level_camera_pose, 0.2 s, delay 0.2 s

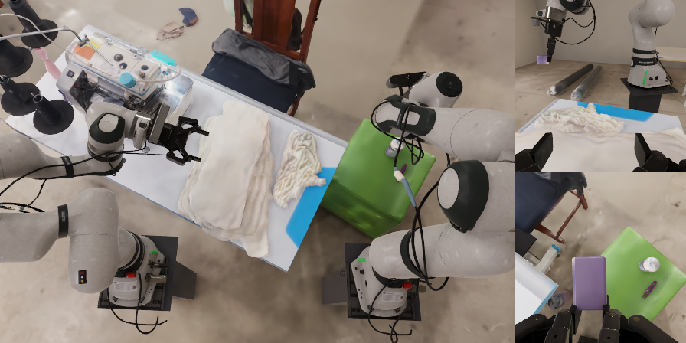R 453 1125 615, -5 96 27, 99 1 14, 26. L -159 1085 483, 94 26 -21, -22 0 -98, 89. Camera 1289, 0 94 35, 100 0 0
R613781404495596527599501514026 L460771371594526479478500402089

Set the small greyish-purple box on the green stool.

R632814408503596526599500489000
